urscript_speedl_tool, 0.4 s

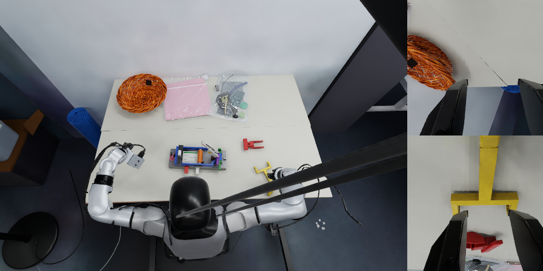R 308 981 338, -15 92 37, -93 0 -38, 32. L -356 870 420, -11 82 56, -59 40 -70, 39. Camera 1046, -1 87 49, 100 2 0

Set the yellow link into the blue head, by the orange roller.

speedl(in_tool([0.011, 0.002, -0.005, 0.00, 0.05, 0.00]), a=5) # right
rq_move(154) # right
speedl(in_tool([0.001, -0.003, 0.000, 0.00, 0.00, 0.01]), a=5) # left
rq_move(130) # left
